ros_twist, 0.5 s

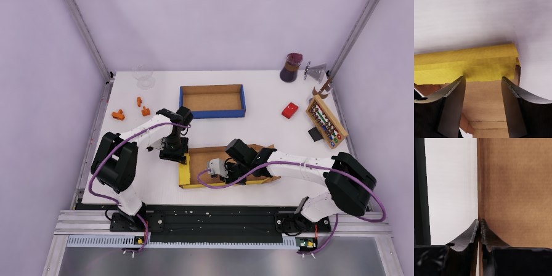R 143 -39 43, -4 56 -83, 100 7 0, 3. L 245 141 55, -4 8 -100, 99 -9 -5, 47. Camera -179 25 966, 49 2 -87, 1 -100 -2

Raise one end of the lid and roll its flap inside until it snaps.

right_twist: {linear: {x: 0.000, y: -0.001, z: 0.000}, angular: {x: 0.00, y: 0.00, z: 0.00}}
right_gripper: {position: 0.000}
left_twist: {linear: {x: 0.001, y: 0.000, z: -0.001}, angular: {x: 0.00, y: 0.01, z: 0.00}}
left_gripper: {position: 0.046}
